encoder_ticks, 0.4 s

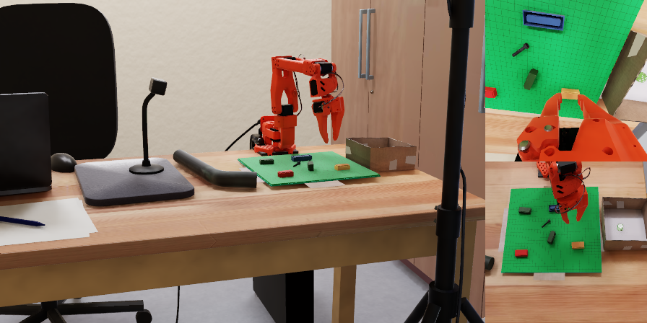R joints -17 -8 12 73 -92, 202 56 70, 21 6 -98, -21 98 2, 19. Camera 1508 -502 352, -94 25 -24, 26 97 0
1854,1954,2188,2884,999,19

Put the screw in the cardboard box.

2039,1824,2368,2838,678,15
